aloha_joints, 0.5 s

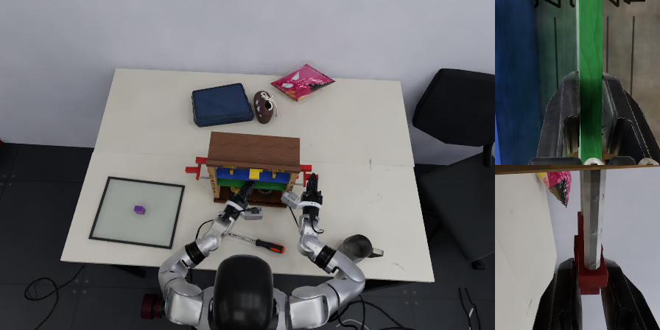R joints -39 -52 47 -21 -26 60 -12, 386 -203 136, 99 -12 -1, 1 -1 100, 16. L joints -38 28 -41 -15 61 24 -15, 362 -11 136, 86 -51 0, 0 0 -100, 13. Camera -18 10 1096, 42 -1 -91, 3 -100 2
[-0.655, 0.491, -0.716, -0.256, 1.061, 0.414, -0.255, 0.15, -0.673, -0.901, 0.827, -0.359, -0.453, 1.039, -0.202, 0.19]

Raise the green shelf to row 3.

[-0.656, 0.491, -0.716, -0.256, 1.062, 0.416, -0.253, 0.00, -0.722, -0.840, 0.898, -0.371, -0.502, 1.130, -0.181, 0.14]
